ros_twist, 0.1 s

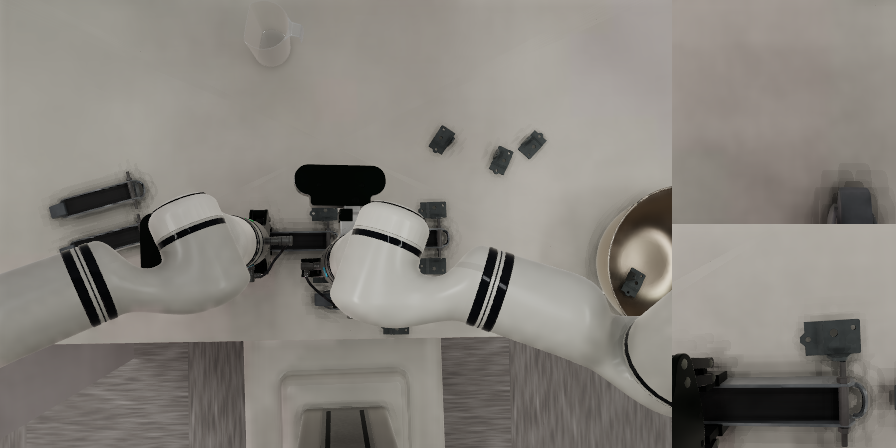R 249 27 43, -10 14 -98, -1 -99 -14, 13. L 290 122 20, 0 -3 -100, 100 0 0, 30. Camera 295 20 720, 3 0 -100, -2 -100 0

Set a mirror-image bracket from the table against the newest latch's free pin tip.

right_twist: {linear: {x: 0.024, y: 0.002, z: -0.034}, angular: {x: 0.00, y: 0.00, z: 0.00}}
right_gripper: {position: 0.007}
left_twist: {linear: {x: 0.000, y: 0.000, z: 0.000}, angular: {x: 0.00, y: 0.00, z: 0.00}}
left_gripper: {position: 0.000}
